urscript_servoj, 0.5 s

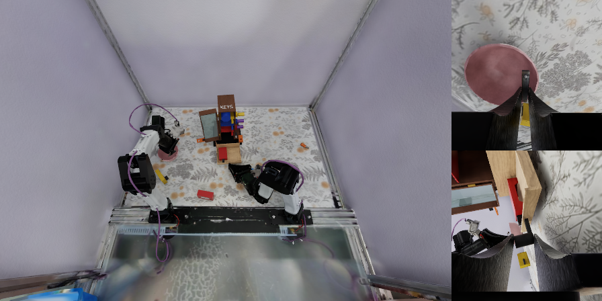R joints 58 114 19 76 33 101, 260 -13 39, 88 39 -27, -25 -10 -96, 33. L joints 6 97 72 -51 12 39, 333 330 87, 27 -17 -95, -57 -82 -2, 9. Camera -173 -1 957, 51 2 -86, 1 -100 -2
servoj([1.0053, 1.9917, 0.3232, 1.3346, 0.5674, 1.7708]) # right
rq_move(161) # right
servoj([0.1051, 1.6937, 1.2543, -0.8831, 0.2131, 0.6850]) # left
rq_move(228) # left

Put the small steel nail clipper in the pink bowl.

servoj([1.0084, 1.9886, 0.3264, 1.3175, 0.5665, 1.7717]) # right
rq_move(255) # right
servoj([0.1699, 1.7763, 1.3834, -0.9558, 0.2644, 0.7812]) # left
rq_move(255) # left
